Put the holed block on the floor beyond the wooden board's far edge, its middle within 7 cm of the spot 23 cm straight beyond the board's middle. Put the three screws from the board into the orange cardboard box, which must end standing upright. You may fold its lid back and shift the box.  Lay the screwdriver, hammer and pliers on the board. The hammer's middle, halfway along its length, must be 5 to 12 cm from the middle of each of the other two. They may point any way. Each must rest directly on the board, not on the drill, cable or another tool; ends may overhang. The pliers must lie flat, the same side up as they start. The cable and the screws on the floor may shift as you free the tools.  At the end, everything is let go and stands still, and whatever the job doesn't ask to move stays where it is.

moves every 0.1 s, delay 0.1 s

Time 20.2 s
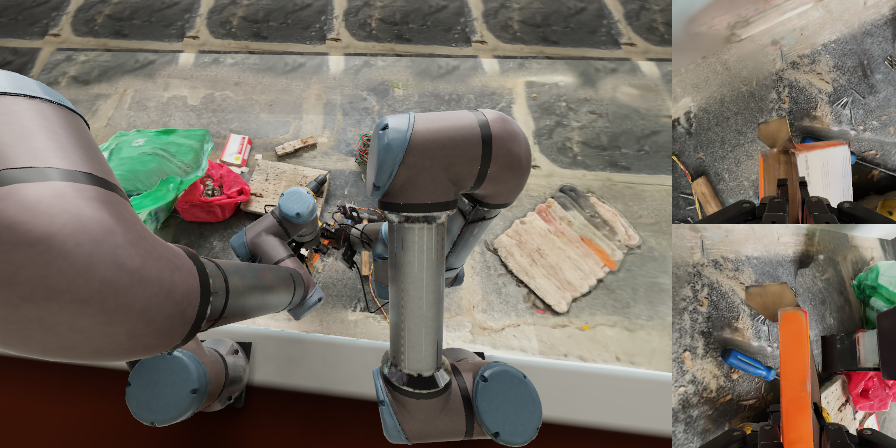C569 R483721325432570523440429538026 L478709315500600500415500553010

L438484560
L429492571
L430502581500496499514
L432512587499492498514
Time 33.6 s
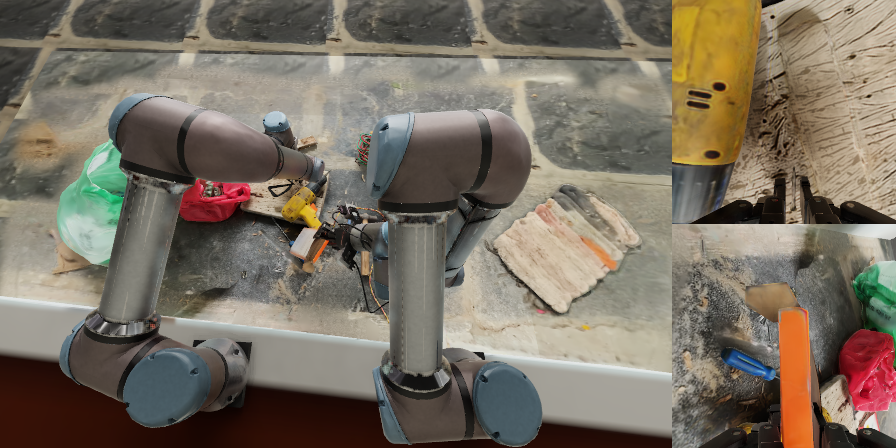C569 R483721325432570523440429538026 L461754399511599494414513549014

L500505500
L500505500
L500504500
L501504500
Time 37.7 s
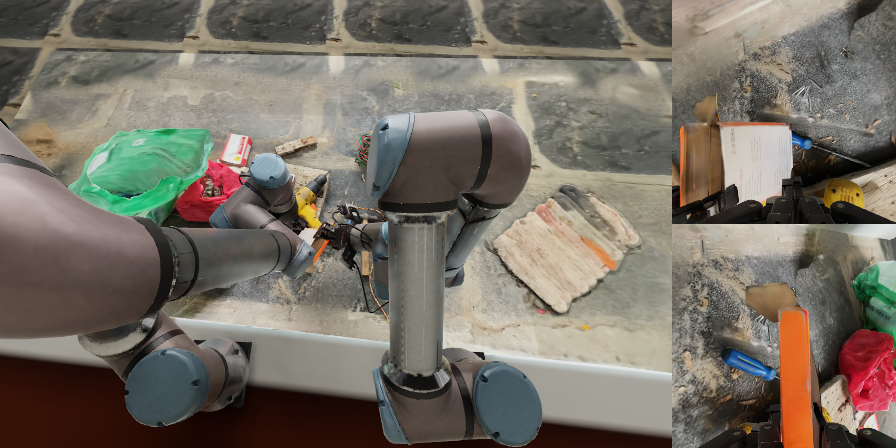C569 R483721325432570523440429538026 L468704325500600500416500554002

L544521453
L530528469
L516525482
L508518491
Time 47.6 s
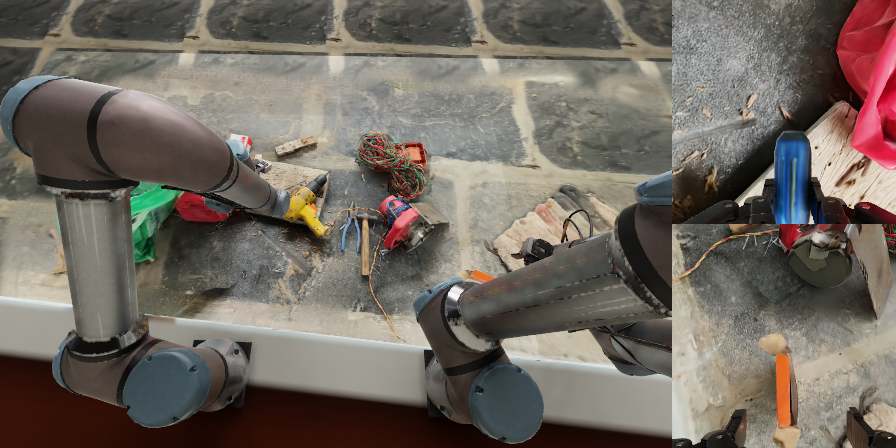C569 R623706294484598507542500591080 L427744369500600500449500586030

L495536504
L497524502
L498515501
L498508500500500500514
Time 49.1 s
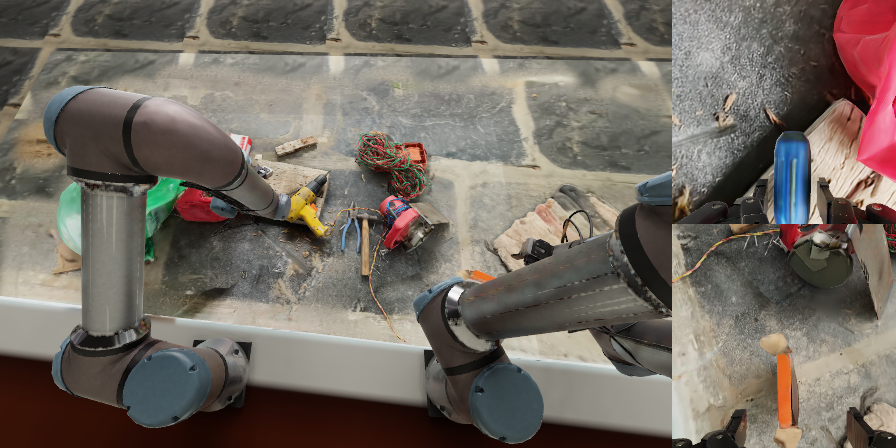C569 R623706294484598507542500591080 L426753370500600500450500586042

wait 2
L500487499
L499473500
L502449499
L505430498
L526428493500494501520
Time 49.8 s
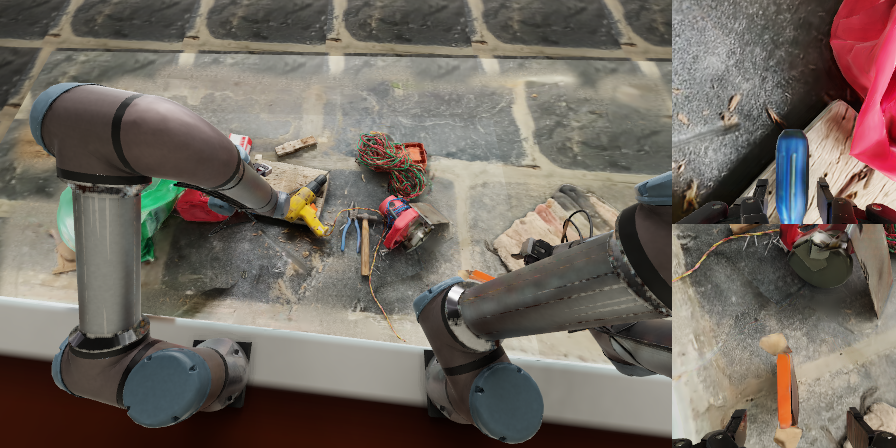C569 R623706294484598507543500591080 L426746370500600500450500586042

L546432487501487501520
L569449481501480501520
L584464477501476502520
L594476474501473502512
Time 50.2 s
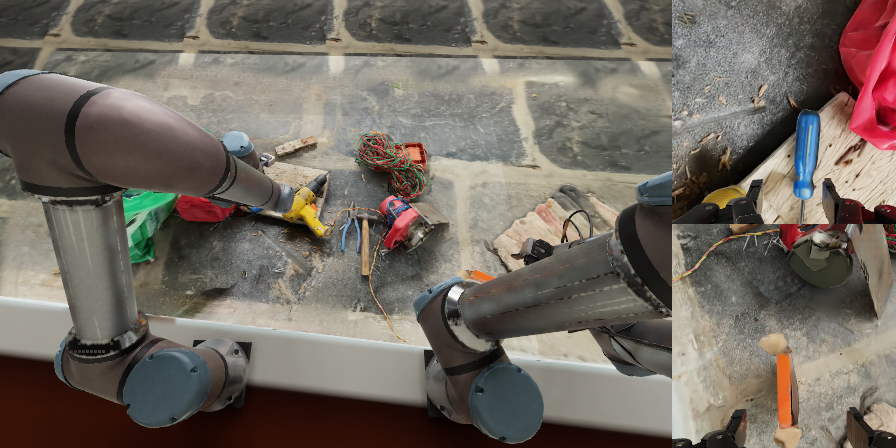C569 R623706294484598507543500591080 L438730367499600500440499580062

L600483473501472502500
L602487472502471502500
L604489471502471502500
L604490471502471502500
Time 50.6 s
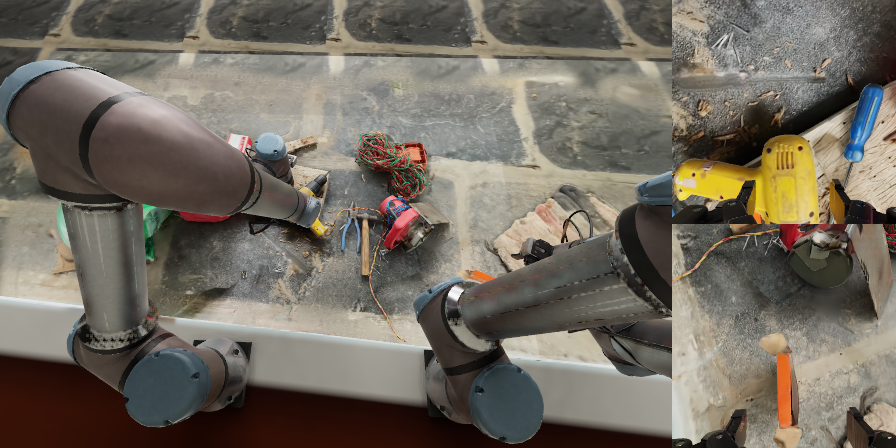C569 R623706294484598507543500591080 L462726360497600501423497564063

L604490471502471502500
L605490472502471502500
L605490472502471502500
L605496473501470502500
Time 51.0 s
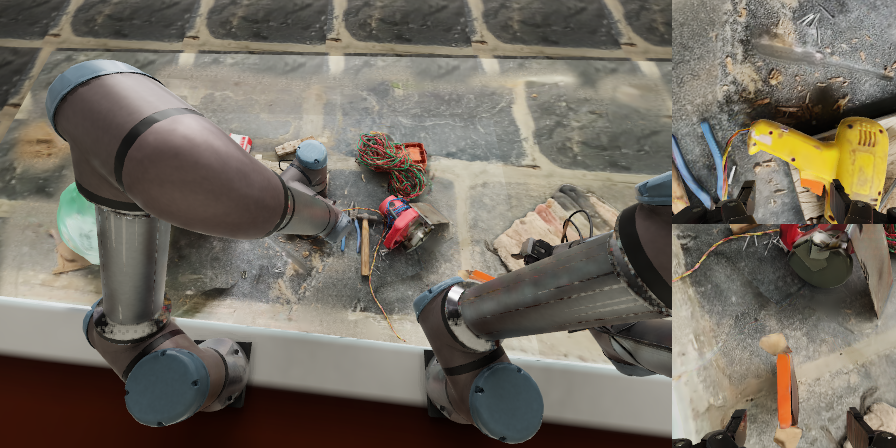C569 R623706294484598507543500591080 L487724353495600502410495544063

L604503475501469502500
L586530483501476501500
L569555491501484501500
L543572503500491501500
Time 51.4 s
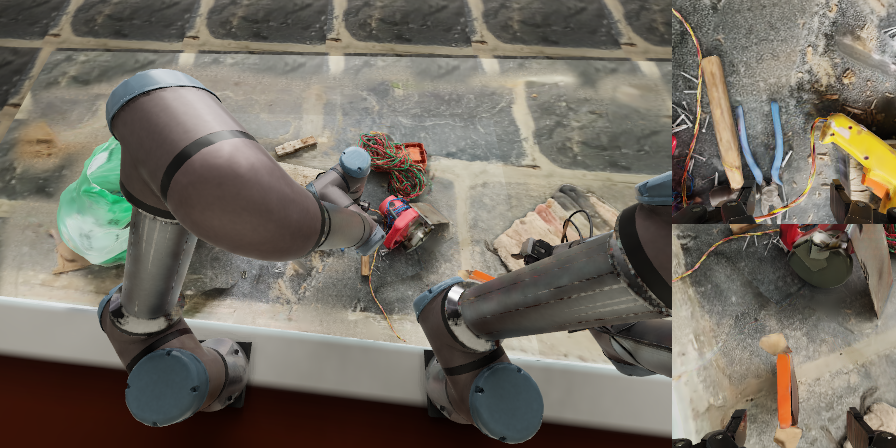C569 R623706294484598507543500591080 L510726348493600502403493522063

L522581513500496500500
L505573519
L494562521
L491543517
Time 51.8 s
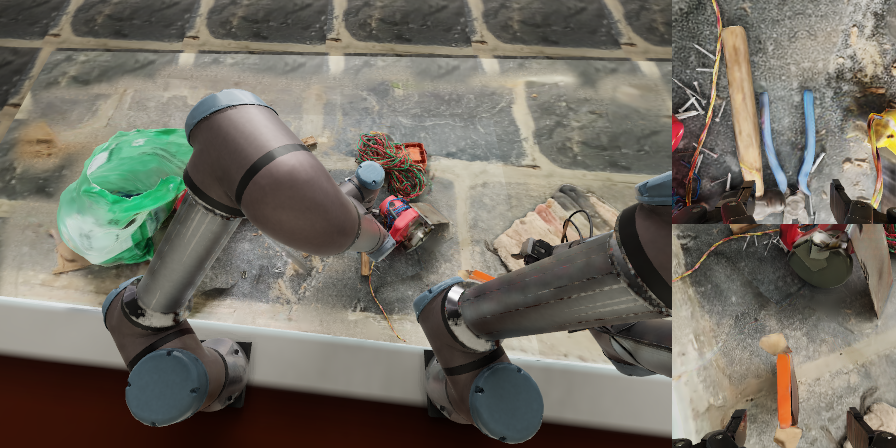C569 R623706294484598507543500591080 L515744351493600502402493519063

L493527511
L495515506
L497508503
L498504502
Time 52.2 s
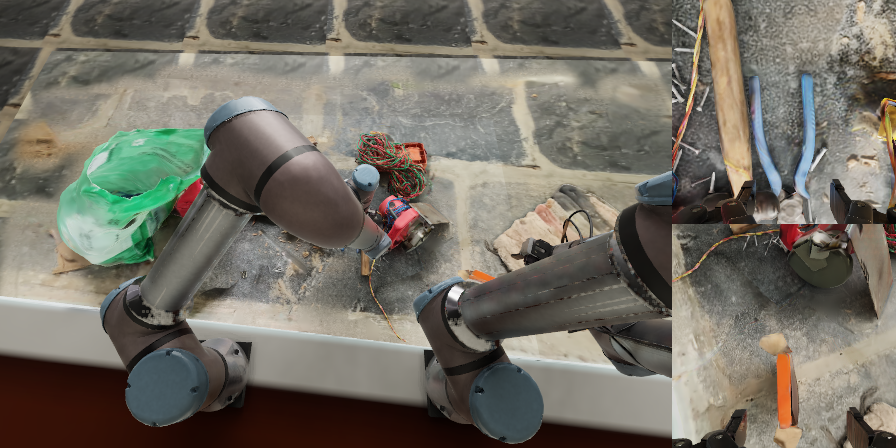C569 R623706294484598507543500591080 L514750354493600502402493519063

L499503501
L500502501
hold
hold
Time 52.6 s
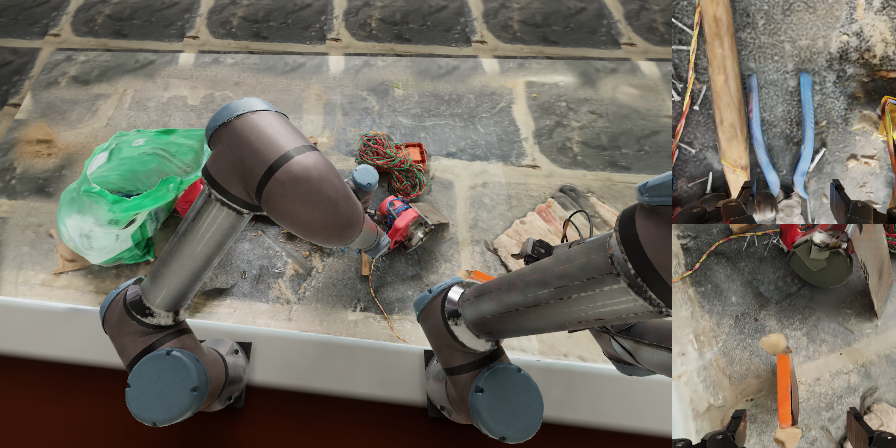C569 R623706294484598507543500591080 L514751354493600501402493519063

hold
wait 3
L496511499501496503500
L492522498501493506500
L492530499501493506500
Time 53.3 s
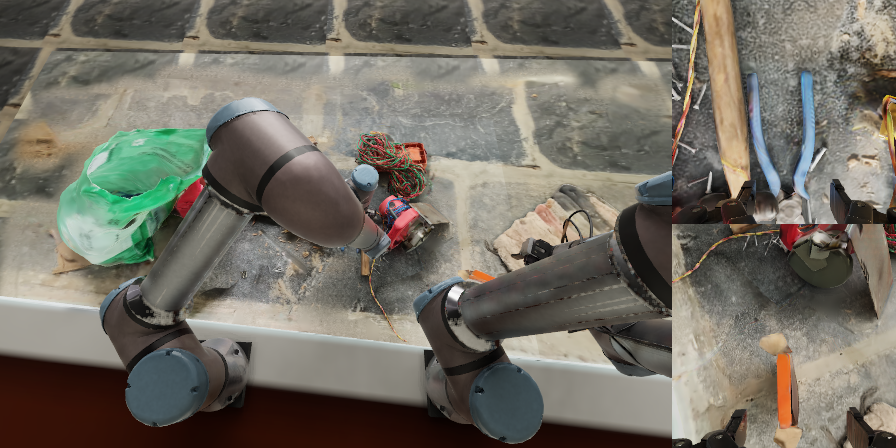C569 R623706294484598507543500591080 L513752354492600502402492517063

L493534499501494505500
L497529499501496503500
L500524499500498502500
L504517499
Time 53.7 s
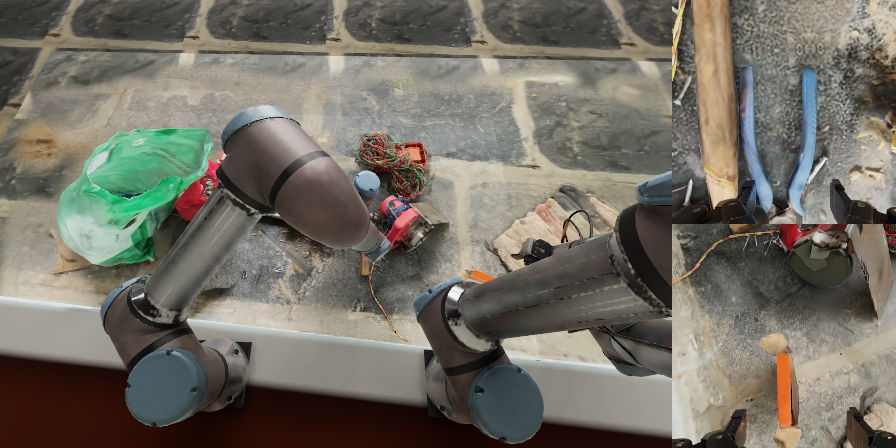C569 R623706294484598507543500591080 L512759354488599502401488512063

L507512499
L506511499
L505512499
L503510499
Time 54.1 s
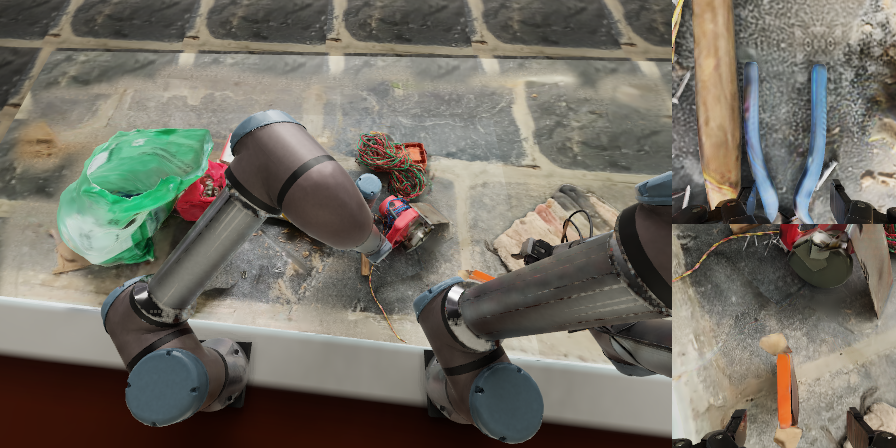C569 R623706294484598507543500591080 L513762353488599501402488512063

L501507500
L501505500
L500502500
L500501500501500500460
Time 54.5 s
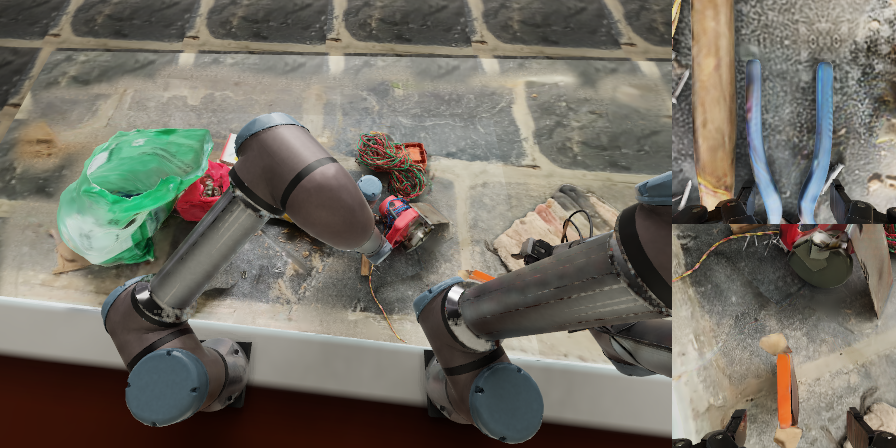C569 R623706294484598507543500591080 L513764353488599501402488512063

L500501500501500500460
L500500500500500500460
hold
L499500499500500500460
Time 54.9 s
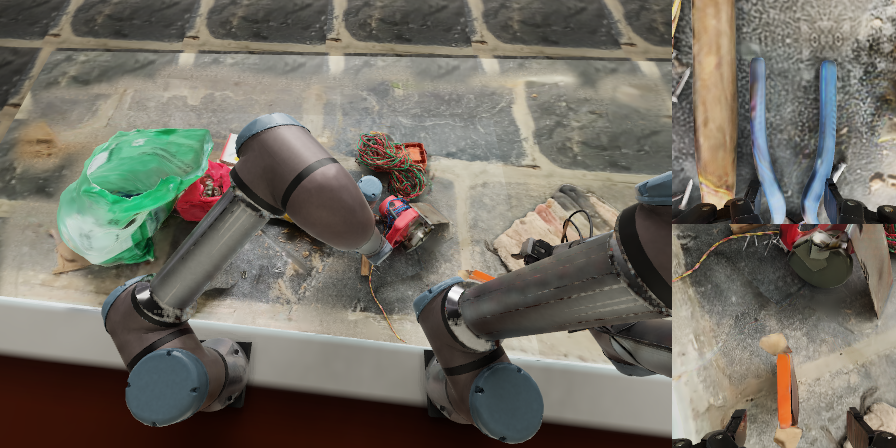C569 R623706294484598507543500591080 L514764354488599502402488512047

L499501499500500500460
L499501499500500500460
L499500499500500500460
L497492493
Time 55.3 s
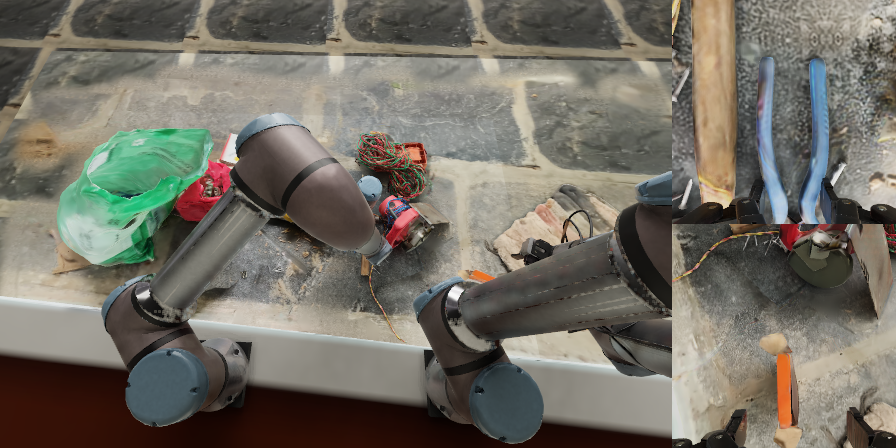C569 R623706294484598507543500591080 L514764354488599502401488512047

L495483486
L495477477499504500490
L497472472500508500490
L500471459500520500490
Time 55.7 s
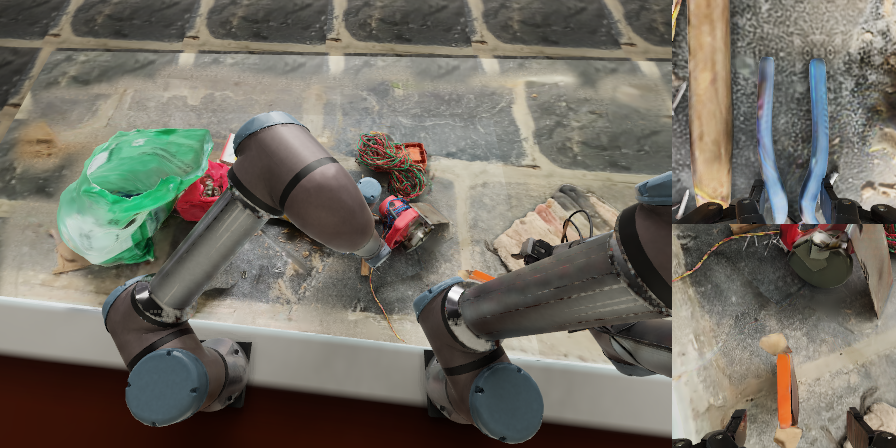C569 R623706294484598507543500591080 L512761350487599502402487514047

L501472447500531500490
L501460445500537500490
L500447447500539499490
L494428465500534499490
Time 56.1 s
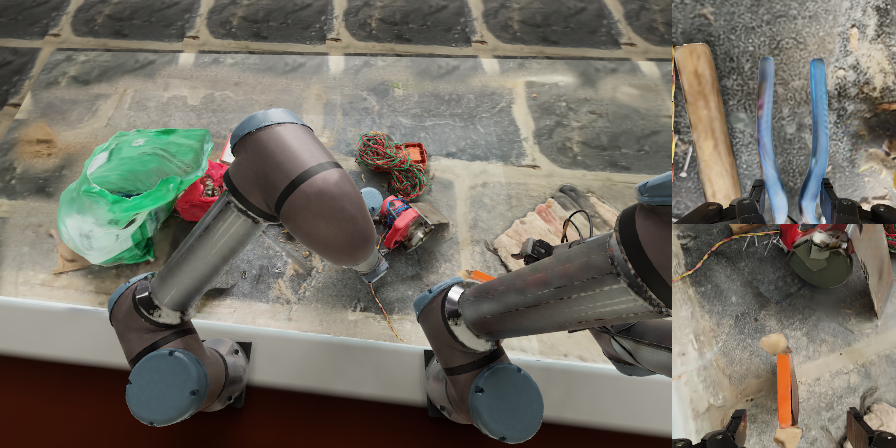C569 R623706294484598507543500591080 L512754337488599504408487537047

L488414483500528499490
L472422512501523499490
L457434536501520500490
L443456556501518500490
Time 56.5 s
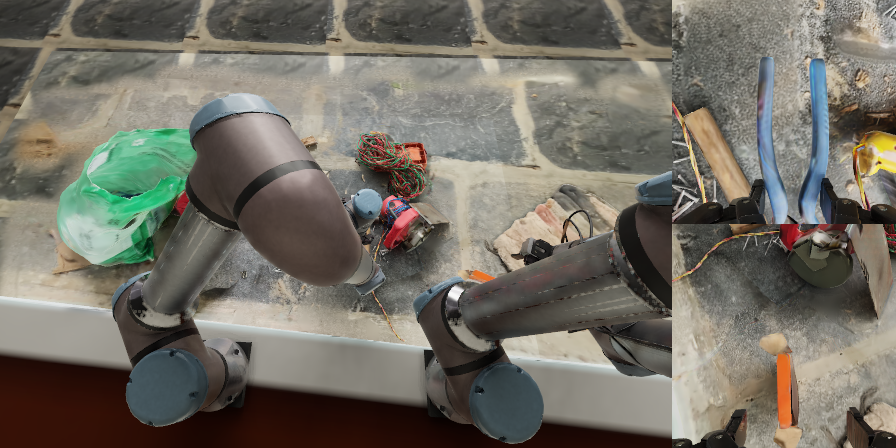C569 R623706294484598507543500591080 L508735335490599507419488558047

L434473569500517500490
L429485576500516500490
L427492581500515500490
L425496583500515500490
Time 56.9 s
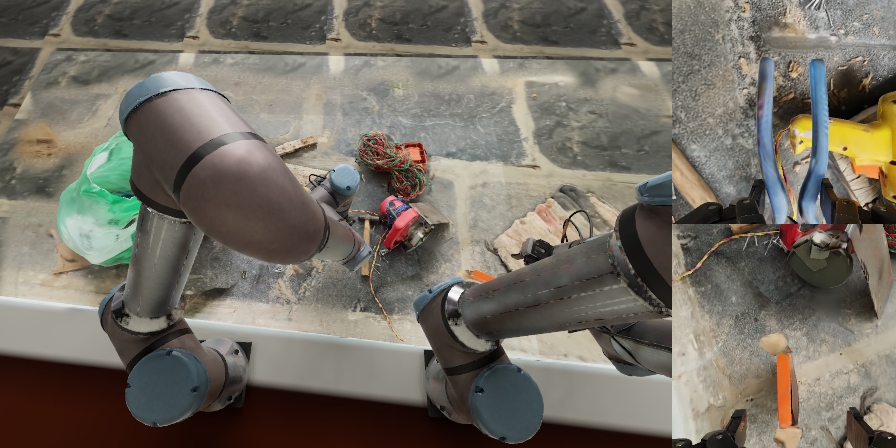C569 R623706294484598507543500591080 L492729351491599508428488568047

L424499583500515500490
L423500584500515500490
L423500584500515500490
L423500584500515500490
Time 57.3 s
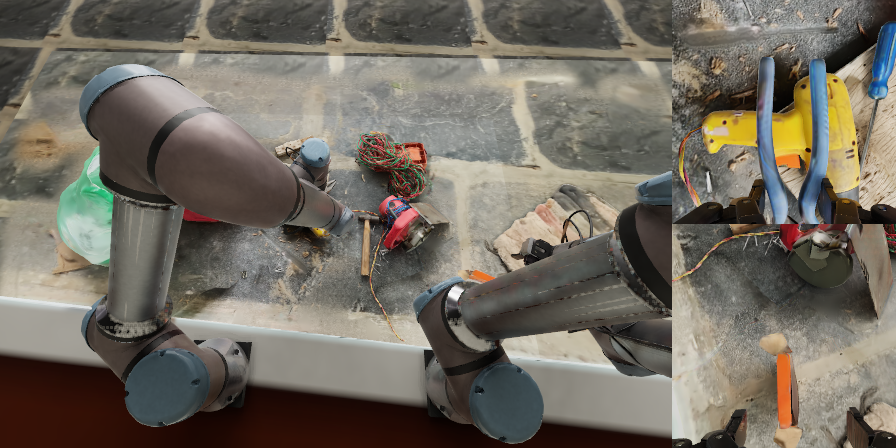C569 R623706294484598507543500591080 L472729374492599509438488578047

L423501583500515499490
L423501583500515499490
L423501583500515499490
L427513579501514500490
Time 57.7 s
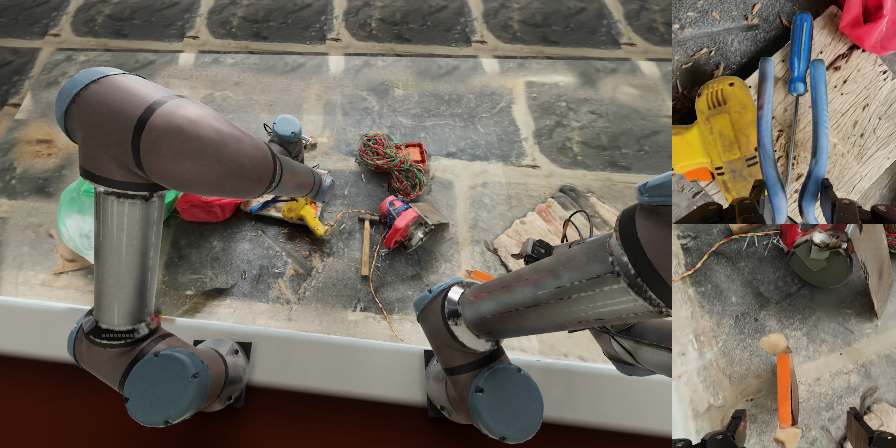C569 R623706294484598507543500591080 L457730391494599510447488584047

L430525575501513500490
L447546558501510500490
L462562541500506500490
L476563525500504500490
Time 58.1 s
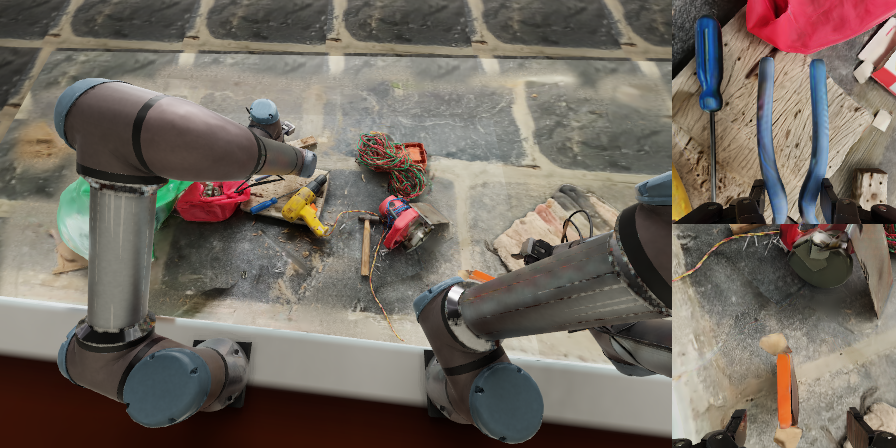C569 R623706294484598507542500591080 L442737407495599511456488589047

L486558515
L493547508
L496537505
L498524503
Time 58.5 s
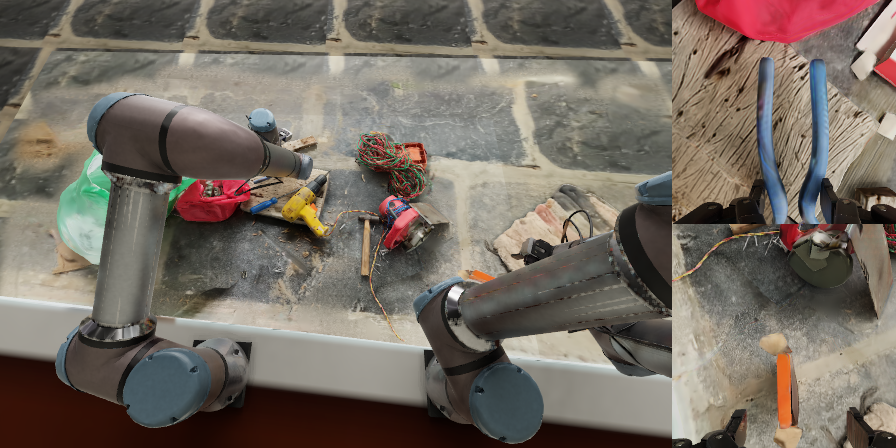C569 R623706294484598507542500591080 L439751410495599511457488590047

L499514503
L500507502500500500514
L500503502500500500514
L500500502500500500514
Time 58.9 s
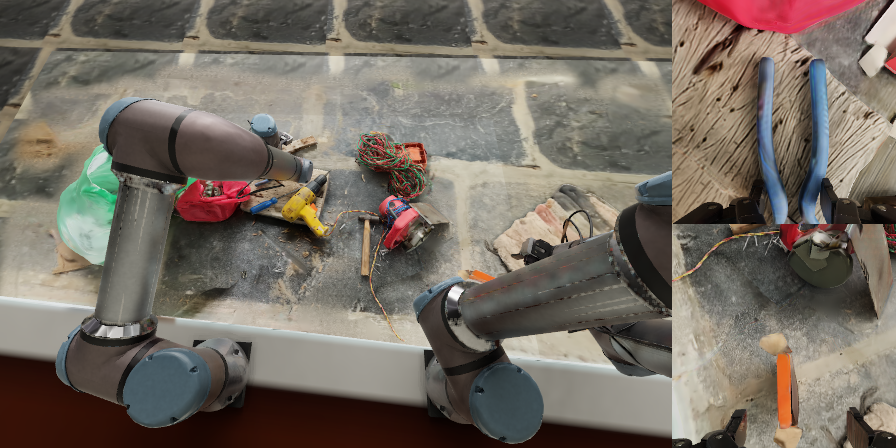C569 R623706294484598507542500591080 L438755411495599511457488590047

L500499502501500500514
L500499502501500500514
hold
hold
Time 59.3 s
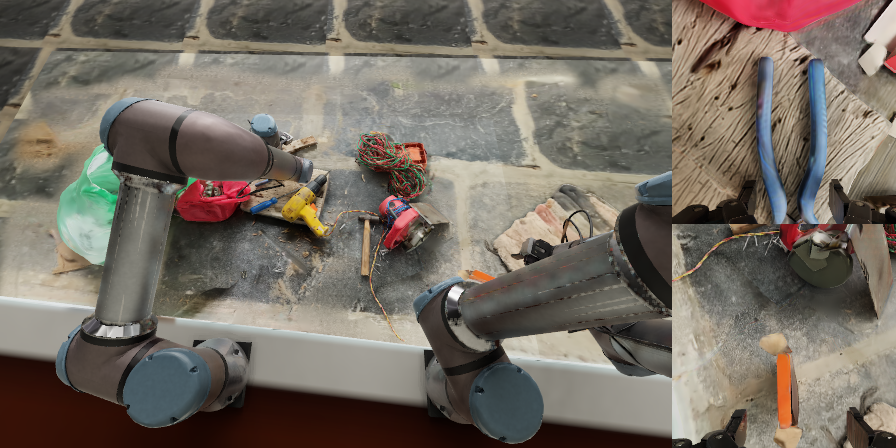C569 R623706294484598507542500591080 L439754411495599511457488590061

hold
hold
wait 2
L500485499
L500469499
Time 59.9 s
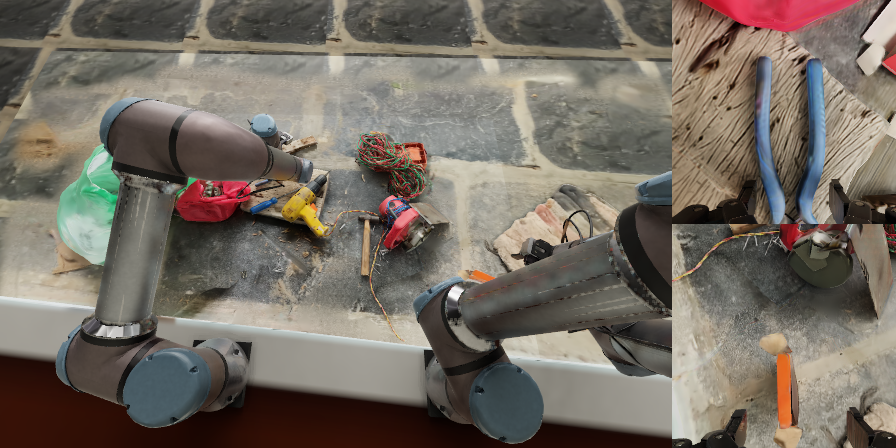C569 R623706294484598507542500591080 L438755411495599511457487590061

L504443497
L508421495
L527423479498491497480
L546430464497483495480
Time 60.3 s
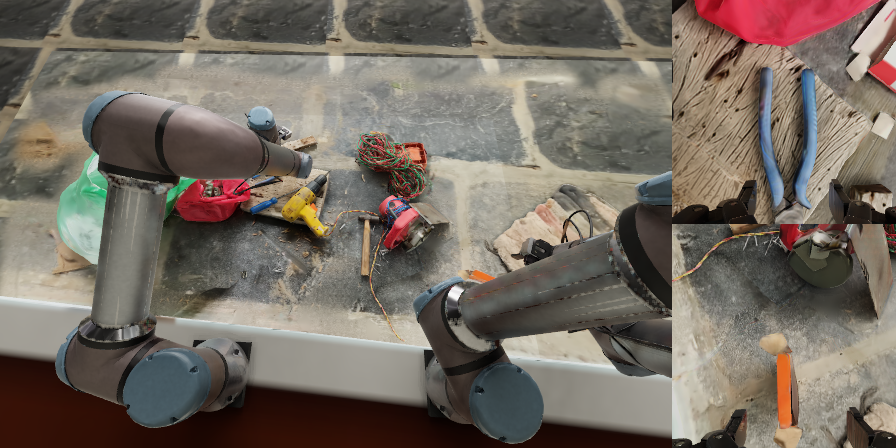C569 R623706294484598507542500591080 L439741410495599511457488589061

L565449448495476493480
L578464437494471491490
L585476431494469491489
L589483428494468491500
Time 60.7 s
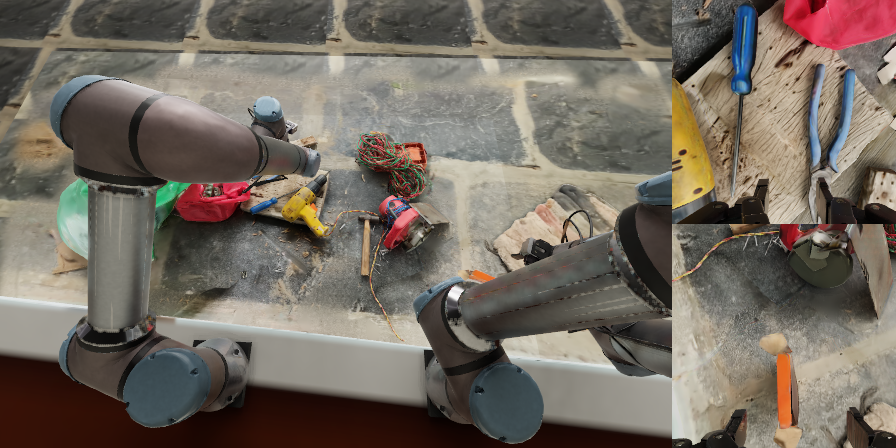C569 R623706294484598507542500591080 L455730397499600506439494579041

L591486426494467491500
L592488426494467491500
L592488426494467491500
L592489426494467491500
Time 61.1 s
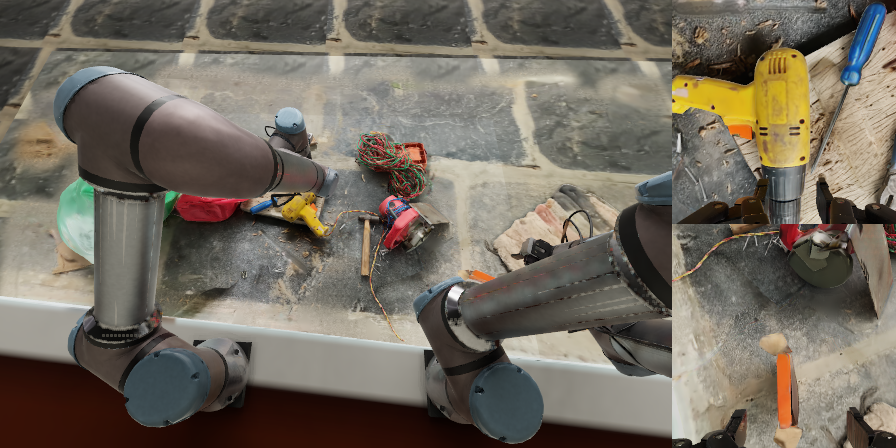C569 R623706294484598507542500591080 L476727380505600502420503560041

L592489426494467490500
L593489425494467490500
L593490425493467490500
L593491426493467490500
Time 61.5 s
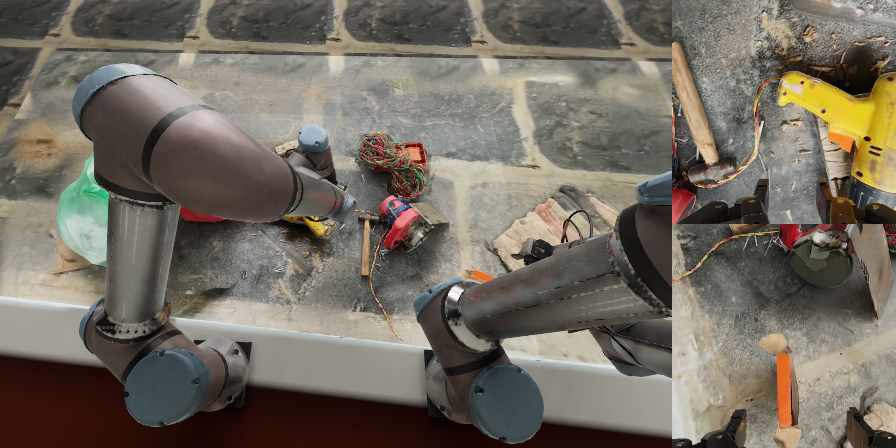C569 R623706294484598507542500591080 L498725362512599499407512535041

L584516439494472492500
L574540453495477493500
L556565472497484495500
L541583486498490497500
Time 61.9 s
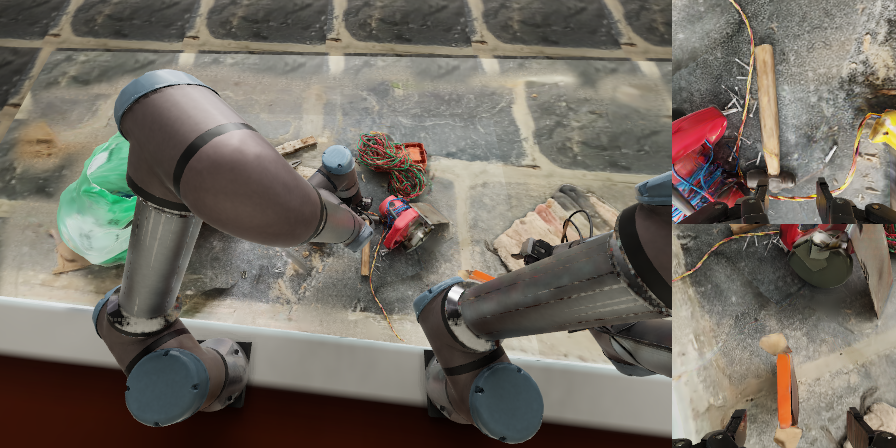C569 R623706294484598507542500591080 L518729348519598498403519513041

L529579495499495498500
L521571498
L513550499
L509532499
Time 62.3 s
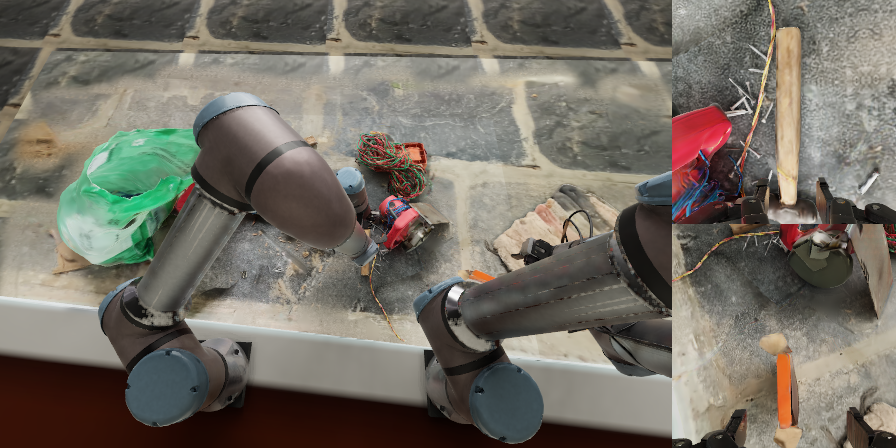C569 R623706294484598507542500591080 L524748347521598499403521509041

L505517500
L503508500
L502503500
L502501500
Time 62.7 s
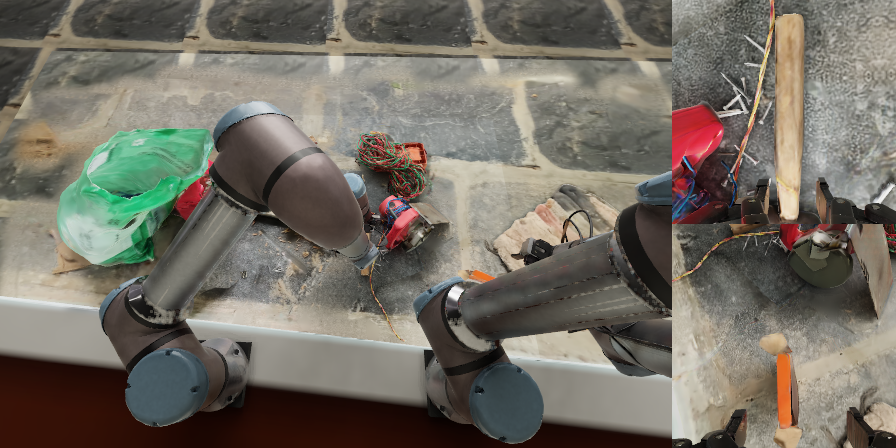C569 R623706294484598507542500591080 L525752346521598499403521509041

hold
hold
hold
hold
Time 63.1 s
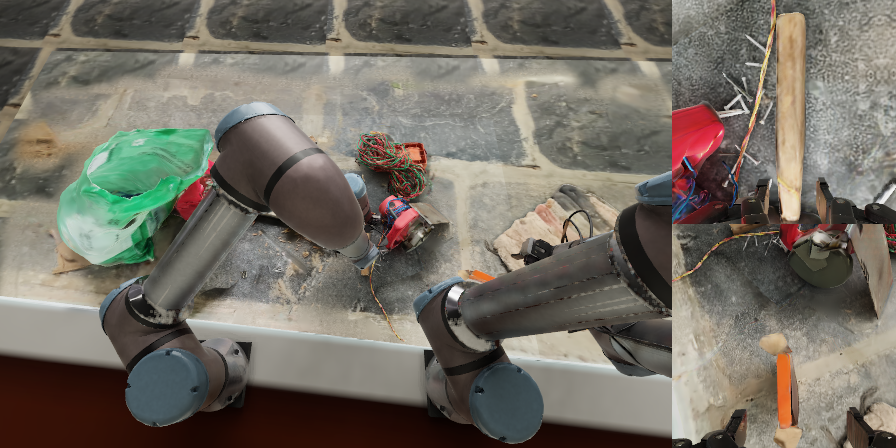C569 R623706294484598507542500591080 L525752346521598499403521509041

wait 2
L502510502
L505520504
L506527504
L507530504
L507530503
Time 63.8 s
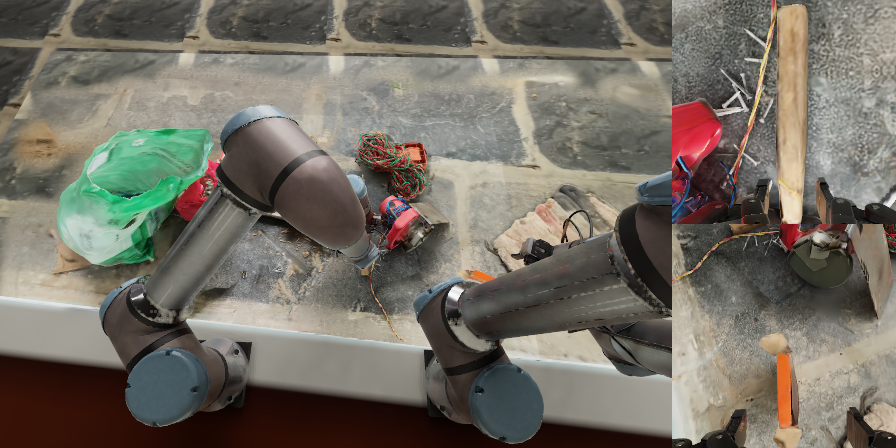C569 R623706294484598507542500591080 L527756347521598498403521509041

L506529501
L505522501
L503515500
L502509500
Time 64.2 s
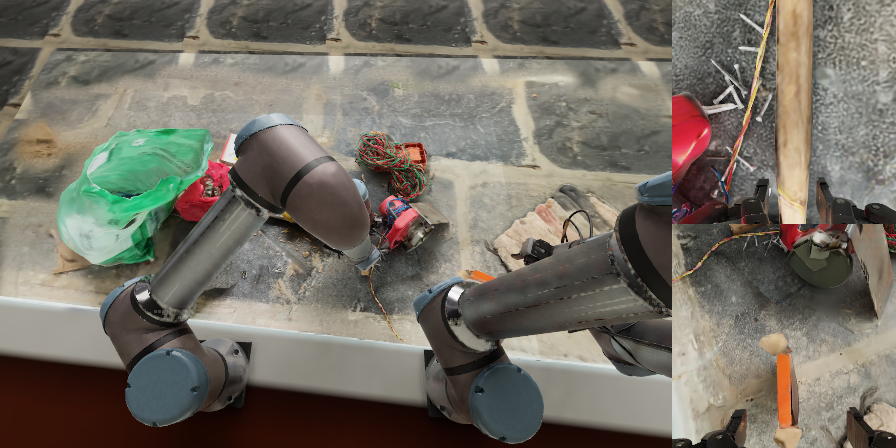C569 R623706294484598507542500591080 L528763347521598498403521509041

L501505500
L500502500500500500460
L500501500500500500460
L499500500500500500460
